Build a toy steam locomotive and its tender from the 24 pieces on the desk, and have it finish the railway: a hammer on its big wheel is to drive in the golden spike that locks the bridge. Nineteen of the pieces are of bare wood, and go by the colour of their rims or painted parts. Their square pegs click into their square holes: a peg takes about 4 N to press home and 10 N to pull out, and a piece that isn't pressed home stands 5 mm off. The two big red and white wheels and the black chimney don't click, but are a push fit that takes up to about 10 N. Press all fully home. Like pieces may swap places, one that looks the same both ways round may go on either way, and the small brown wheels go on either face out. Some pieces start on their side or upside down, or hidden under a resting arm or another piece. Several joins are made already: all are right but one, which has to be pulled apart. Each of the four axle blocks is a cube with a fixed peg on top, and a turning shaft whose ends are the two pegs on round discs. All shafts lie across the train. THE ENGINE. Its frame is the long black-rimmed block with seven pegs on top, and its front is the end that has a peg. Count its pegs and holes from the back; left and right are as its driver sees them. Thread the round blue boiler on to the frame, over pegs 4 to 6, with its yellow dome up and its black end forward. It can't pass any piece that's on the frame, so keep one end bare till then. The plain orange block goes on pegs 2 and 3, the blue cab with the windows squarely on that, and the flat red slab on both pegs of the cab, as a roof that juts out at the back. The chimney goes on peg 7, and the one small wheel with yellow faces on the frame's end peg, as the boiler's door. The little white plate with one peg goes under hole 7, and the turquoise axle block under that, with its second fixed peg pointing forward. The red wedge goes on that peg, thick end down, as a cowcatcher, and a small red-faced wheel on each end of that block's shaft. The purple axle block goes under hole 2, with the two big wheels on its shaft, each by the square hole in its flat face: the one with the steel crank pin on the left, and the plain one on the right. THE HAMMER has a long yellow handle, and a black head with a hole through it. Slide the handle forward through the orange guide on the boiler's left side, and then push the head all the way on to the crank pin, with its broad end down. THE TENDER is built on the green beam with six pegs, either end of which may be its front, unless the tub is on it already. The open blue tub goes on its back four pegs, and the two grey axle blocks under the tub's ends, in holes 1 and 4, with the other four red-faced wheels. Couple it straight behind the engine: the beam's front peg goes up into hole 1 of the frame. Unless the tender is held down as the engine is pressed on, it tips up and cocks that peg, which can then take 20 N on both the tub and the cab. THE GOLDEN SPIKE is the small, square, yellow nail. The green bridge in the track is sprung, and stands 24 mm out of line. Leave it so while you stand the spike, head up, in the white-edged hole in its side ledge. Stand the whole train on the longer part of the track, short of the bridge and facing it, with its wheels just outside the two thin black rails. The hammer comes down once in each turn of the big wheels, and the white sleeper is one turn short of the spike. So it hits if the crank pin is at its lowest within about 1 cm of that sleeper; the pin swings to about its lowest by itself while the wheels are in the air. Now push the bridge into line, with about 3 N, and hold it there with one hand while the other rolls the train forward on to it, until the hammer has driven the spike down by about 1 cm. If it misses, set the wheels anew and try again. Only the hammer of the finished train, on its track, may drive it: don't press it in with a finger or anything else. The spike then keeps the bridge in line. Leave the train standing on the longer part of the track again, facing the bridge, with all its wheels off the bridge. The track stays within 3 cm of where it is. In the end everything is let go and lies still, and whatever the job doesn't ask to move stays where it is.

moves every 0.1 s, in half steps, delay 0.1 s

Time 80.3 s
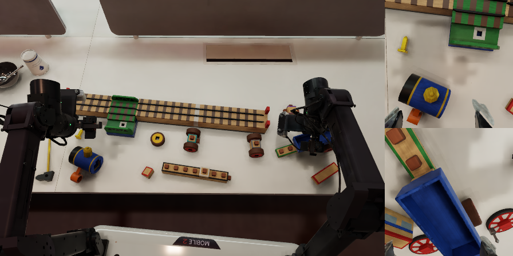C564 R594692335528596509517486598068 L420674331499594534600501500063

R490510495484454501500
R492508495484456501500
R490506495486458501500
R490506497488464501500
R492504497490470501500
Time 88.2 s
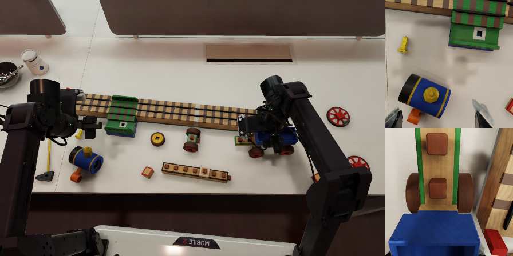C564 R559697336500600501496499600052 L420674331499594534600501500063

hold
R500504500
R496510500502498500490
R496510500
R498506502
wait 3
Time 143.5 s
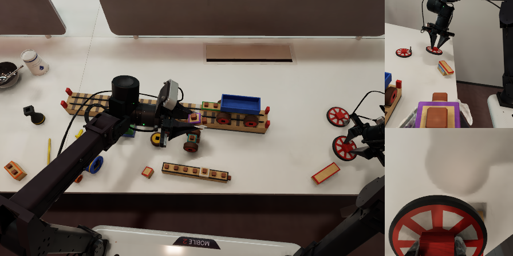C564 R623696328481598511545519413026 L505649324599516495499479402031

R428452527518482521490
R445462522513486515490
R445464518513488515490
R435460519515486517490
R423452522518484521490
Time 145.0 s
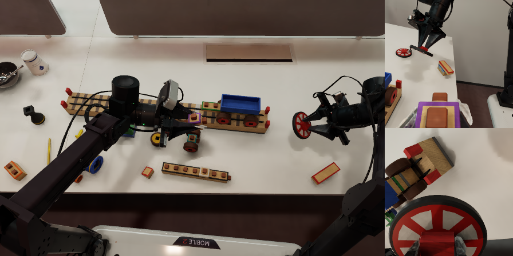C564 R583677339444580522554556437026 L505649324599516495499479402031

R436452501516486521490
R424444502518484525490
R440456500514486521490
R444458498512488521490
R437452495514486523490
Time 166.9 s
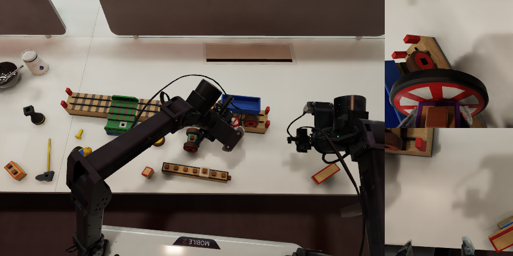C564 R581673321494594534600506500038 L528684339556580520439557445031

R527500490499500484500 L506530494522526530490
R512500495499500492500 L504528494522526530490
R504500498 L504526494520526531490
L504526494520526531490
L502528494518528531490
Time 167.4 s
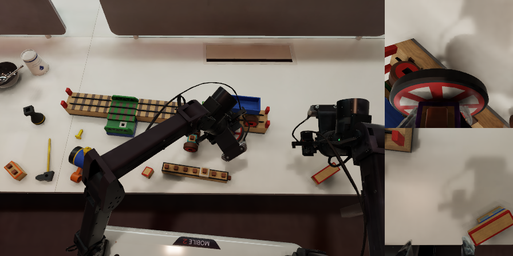C564 R585674320500594534600500500038 L529690338543587524419549467031

L501528492518528531490
L501528492518528531490
L501526492518528531490
L500528494516528531490
L498528494516530531490
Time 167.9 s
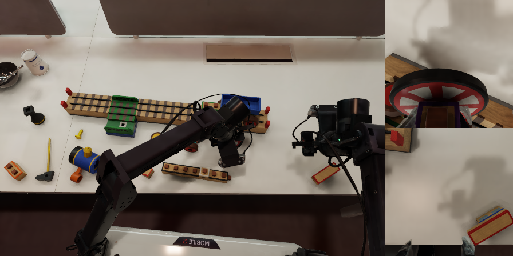C564 R585674320500594534600499500038 L530695336529591528406532492031

L497530492516530533490
L499532492516530533490
L501538492514528531490
L500542494514528531490
L500542498510520523490
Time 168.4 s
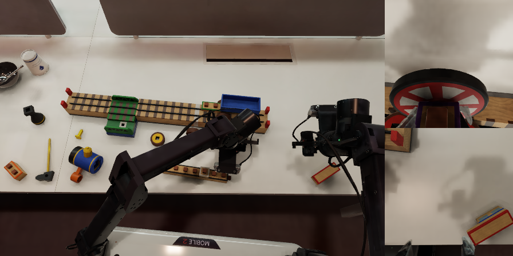C564 R585674320501594534600499500038 L531704334514593534402508520031

L500540500507514516490
L500536500505508510490
L498524500505504508490
L498518500
L498518500
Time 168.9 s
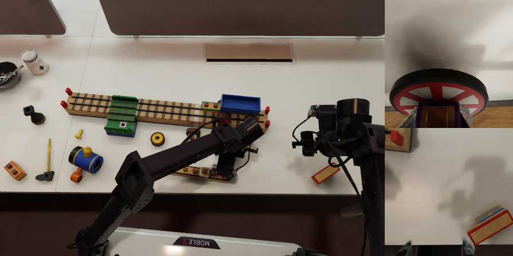C564 R585674320501594534600499500038 L531710334511593536404501527031

L496522500
L498522500
L496522500
L496520500
L496516500
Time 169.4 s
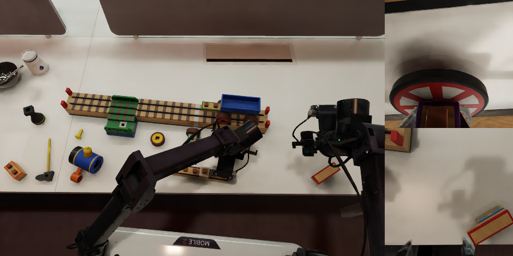C564 R585674320501594534600499500038 L531714334511593536404501527031

L496510500
L496506500
L496506500
L496506500
L496504500
L496504500
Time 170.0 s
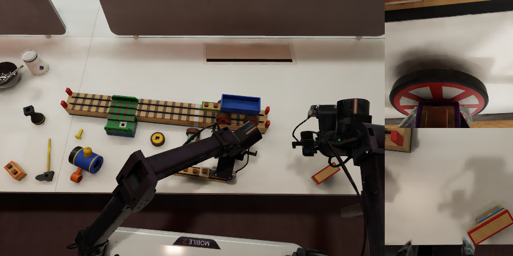C564 R585674320501594534600499500038 L531715334510592537404500527031

L496504498
L498504498
L498504498
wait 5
L500502498498500500517
L500502498498500500517
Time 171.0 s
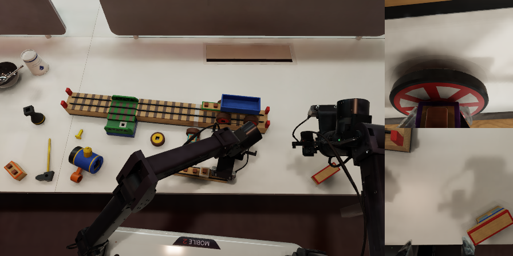C564 R585674320501594534600499500038 L531715335510592537404500527031

L498502498498500500515
L502496500
L502496500
L502496502
L502496502
L502496500
L502496500
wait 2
L497474490
L497450480
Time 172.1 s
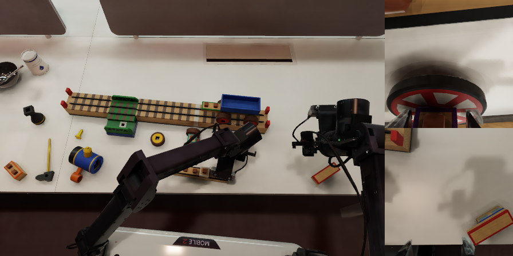C564 R585674320501594534600499500038 L531715334509593536404499527047

L494434476
L494432476
L493460486
L494482496
L496496502
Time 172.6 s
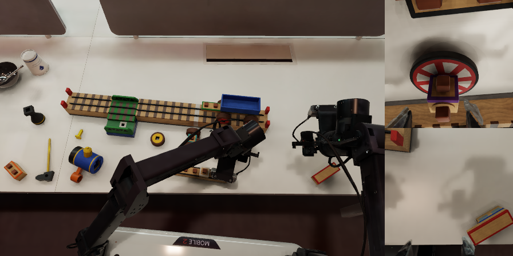C564 R585674320501594534600499500038 L530704329511593535404500528047

L496496502
L498496504
L498496504
L498496502
hold
hold
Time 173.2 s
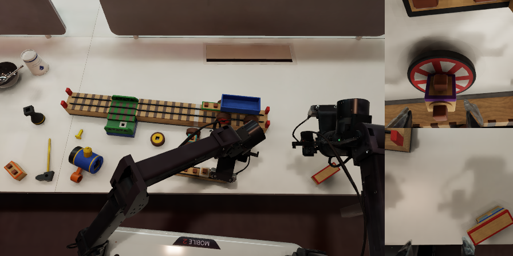C564 R585674320501594534600499500038 L530704330510593536404499527047

hold
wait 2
R510506523502496504508 L496478502
R521514547504492506509 L492454505500496498500
R531518566507488508505 L483450511498488496500
R533518572511484507500 L473460516496482494500
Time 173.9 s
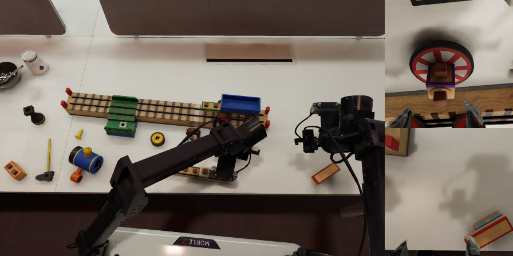C564 R588676324498594534600501502046 L529699330510592537403500526047

R535518572513484509500 L465472519496478494500
R522510549508488505500 L479484510496486496500
R525512544510488505500 L481484509496484494500
R536516550512486505500 L475484514495480492500
R547524561514484505500 L463482521495474490500
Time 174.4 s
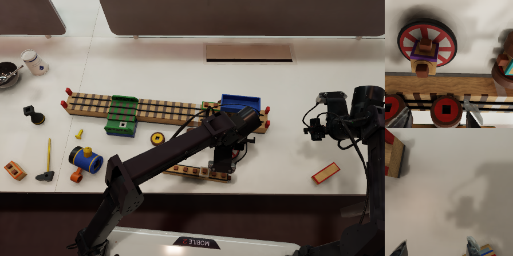C564 R595681336490592539599506510046 L524692334508593536401504512047

R531514544510488503500 L475486516495482492500
R531512540512488503500 L477492512495482492500
R541516543514488505500 L475494510493478492500
R554526550516486505500 L467488516493474490500
R537516535512490503500 L475492512495482492500
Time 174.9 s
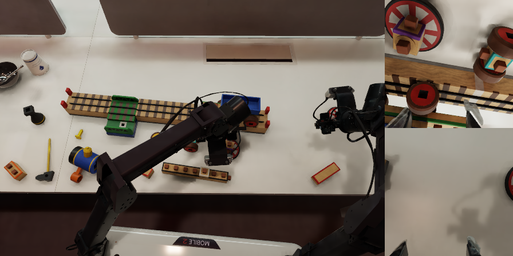C564 R607688347483588545598509519046 L516688338506593536401510492047

R535514534514488501500 L477492510495482492500
R547518537516488501500 L477492510495480490500
R557528542518486503500 L467492514495474490500
R542518527512490501500 L477496510496482494500
R538516525514490501500 L476498508496482494500
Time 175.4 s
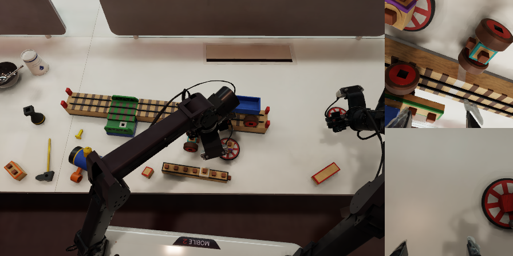C564 R618694352480584550597508525046 L510685341506593536404515478047

R548518527518488501500 L473498508495480492500
R558530530520486501500 L465494515495474490500
R545520519514492499500 L479496512497482492500
R541516517516490499500 L478498508495482490500
R549518518520488499500 L473498508495478490500
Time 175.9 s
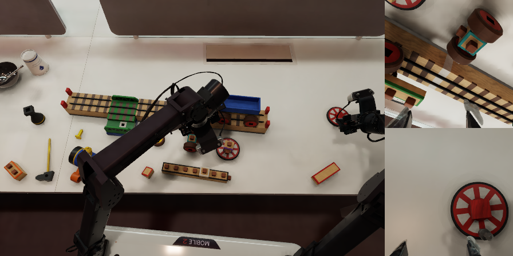C564 R629700356477579556595506531046 L504684344505593535409519463047

R555528518520488499500 L467494512495474488500
R561530510518490499500 L459494515495466488500
R553524512520490497500 L453494513493462486500
R527510510516492499500 L447494512493460484500
R509498507510494499500 L447494510495460484500
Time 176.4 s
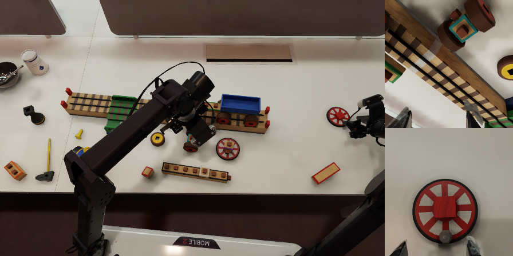C564 R642708358475573563593501536046 L494681347504594534423524442047

R497490508506494502500 L451494510495460484500
R494492506504496502500 L453494509495458482500
R494496506 L450496508495458482500
R494498504 L450496506495458484500
R496498502 L452498505497458484500
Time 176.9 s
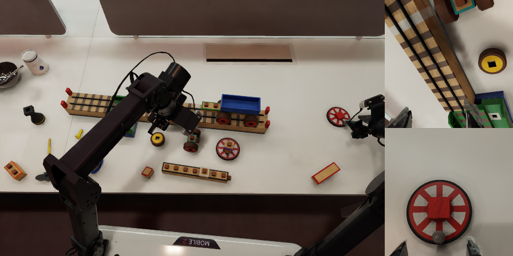C564 R642707358474572565593499538046 L481679349503594533449530420047

L452500503497458484500
L452498503497460482500
L454496503497460482500
L454498501497458482500
L456500499497458482500
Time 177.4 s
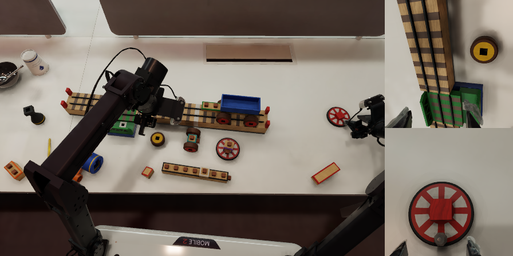C564 R642707359473571565592500538046 L468677349501595532481532407047

L456500499499458484500
L456498499499458484500
L456500497499460482500
L456500495499458482500
L458500495499458482500
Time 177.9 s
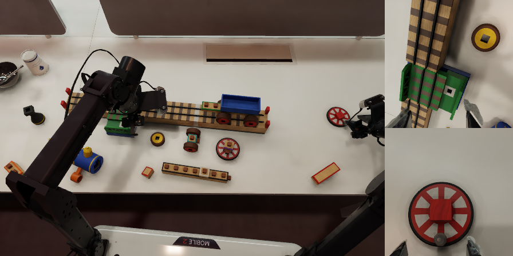C564 R642707359473571565592500538046 L455676347500595532519531407047

L460500495499458482500
L459502493499460482500
L461502491499460484500
L461502491499460484500
L461502491501458482500
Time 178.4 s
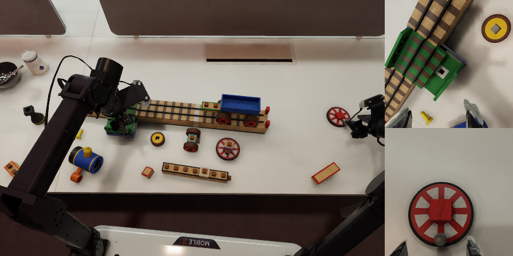C564 R642707359473571565592500538046 L445675345500595532548528417047

L463502489501458482500
L465502489501458482500
L465502487501458484500
L465504487501458484500
L465502487501460482500
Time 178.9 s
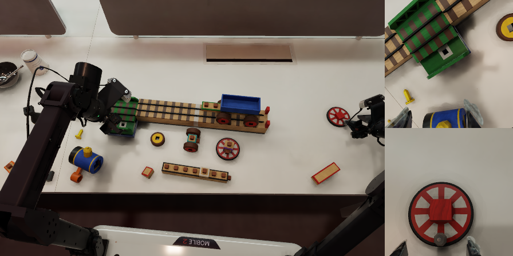C564 R642707359473571565592500538046 L435675340499595532578521441047

L467502486501460482500
L469502484501460482500
L469502482501458484500
L469504482501458484500
L473504484501462484500
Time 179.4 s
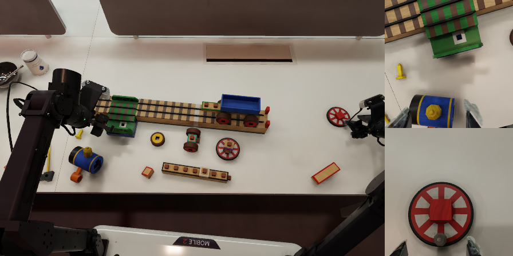C564 R642707359473571565592500538046 L426674336498594533594512470047

L483504489501474488500
L487504493501480490500
L489504493501482490500
L489504493501482490500
L490502495501482492500
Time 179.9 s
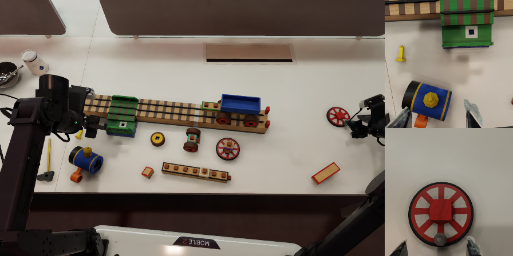C564 R642707359473571565592500538046 L422674332499594533599506488047

L494504500502488494500
L494504498502488494500
L492504497502488494500
L492502497502488494500
L496504502500492494500
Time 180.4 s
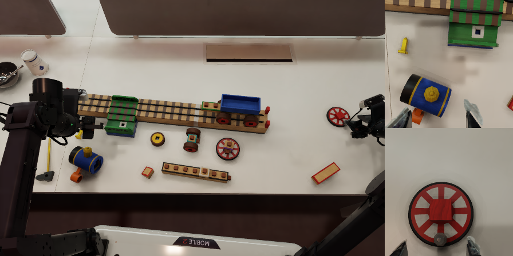C564 R642707359473571565592500538046 L420673331498594534600503497047

L500504504
L502506504
L502504504
L502504506
L502504506
L500504504
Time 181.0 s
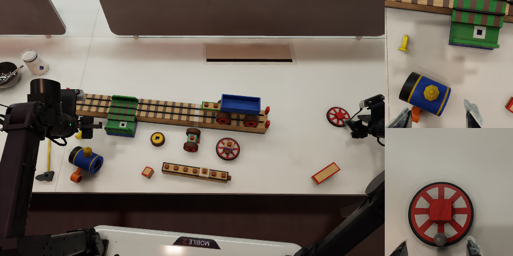C564 R642707359473571565592500538046 L420674330499594533600501500047

hold
hold
hold
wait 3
R493514517
R488528527
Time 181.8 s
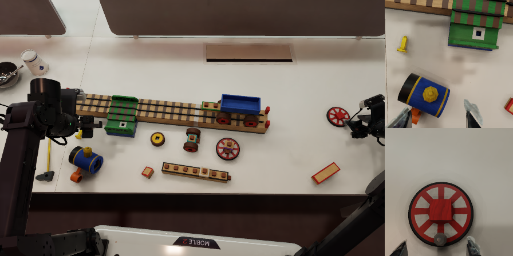C564 R642707359473571565592499538046 L420674331499594534600501500047

R490526525
R489522521
R493520519
R497520518
R499514512
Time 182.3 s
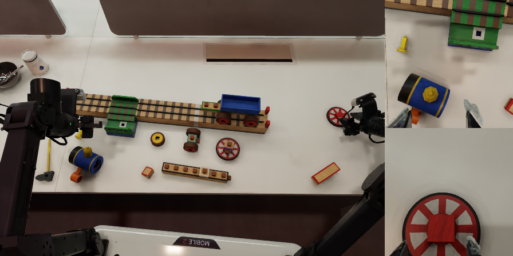C564 R639712364472570566592499540046 L420674331499594534600501500047

R499512510
R499510510
R499514510
R497514510
R497514512
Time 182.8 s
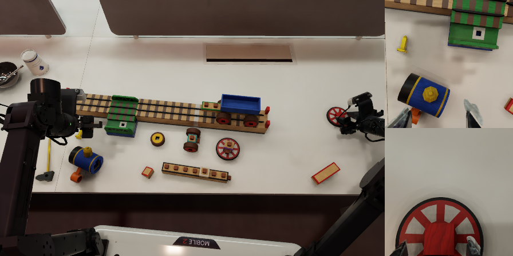C564 R638715367472570565592499540046 L420674331499594534600501500047

R499510508
R500506504
hold
hold
hold
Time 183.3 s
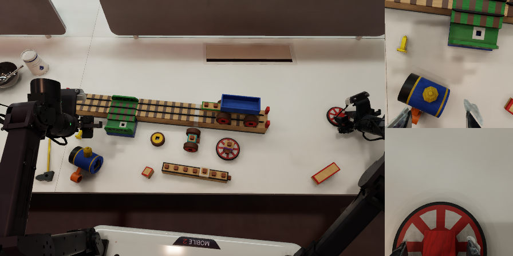C564 R638716368472570565592499540046 L420674331499594534600501500047

hold
R500502500500500500460
R500502500500500500460
R500500500500500500468
R500500500500500500476
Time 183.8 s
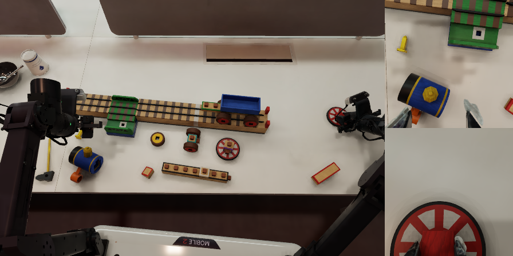C564 R638717368473571565592499539026 L420674331499594534600501500047

R500502500500500500476
R500500500500500500476
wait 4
R500480498
R500456498
R494434496
R492416497502496498490
R467416486502486498490
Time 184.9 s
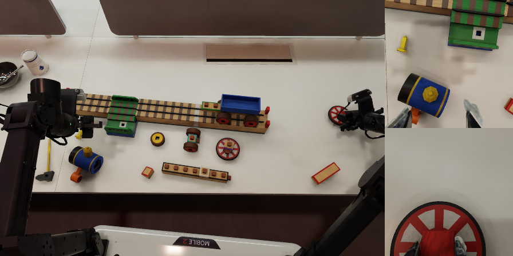C564 R638711367473572564592500539026 L420674331499594534600501500047

R444426474498476498490
R427448467498470500490
R419462466500466500490
R423472467500468500490
R425482465500466500490
